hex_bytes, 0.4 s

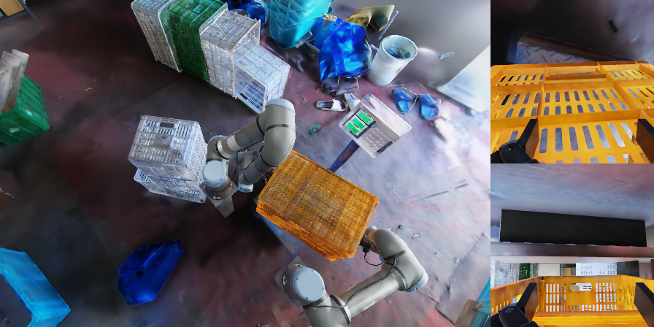R 680 1649 233, -77 37 51, -55 0 -83, 88. L 162 1383 540, 20 98 0, 56 -11 82, 87. Camera 1814, 0 91 41, 100 0 0

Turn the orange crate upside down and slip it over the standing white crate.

6D27EB96A83C80A8140009AC8BB73A7FB7E584300F
